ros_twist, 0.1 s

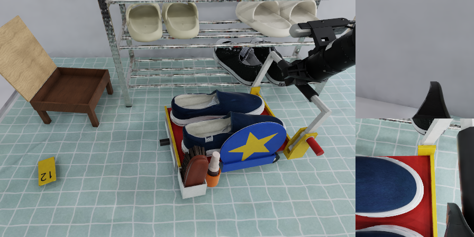R 450 -240 205, 56 10 -82, 19 -98 1, 26. L 477 548 362, 98 21 3, 21 -98 -2, 59. Camera 6 48 538, 69 0 -72, -1 -100 -1

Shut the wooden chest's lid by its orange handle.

right_twist: {linear: {x: 0.000, y: 0.000, z: 0.000}, angular: {x: 0.00, y: 0.00, z: 0.00}}
right_gripper: {position: 0.026}
left_twist: {linear: {x: -0.013, y: -0.010, z: -0.044}, angular: {x: -0.20, y: 0.10, z: -0.22}}
left_gripper: {position: 0.058}
